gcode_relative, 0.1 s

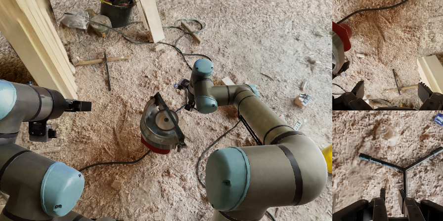R 587 -62 62, 2 3 -100, 87 -49 0, 24. L 371 337 419, 47 1 -88, 0 100 1, 88. Camera 77 37 976, 47 3 -88, 6 -100 0

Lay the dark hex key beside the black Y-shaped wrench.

T1 G91 G1 X-30.9 Y0.0 Z-0.2 A1.1 B-0.4 C-1.3 S24.0
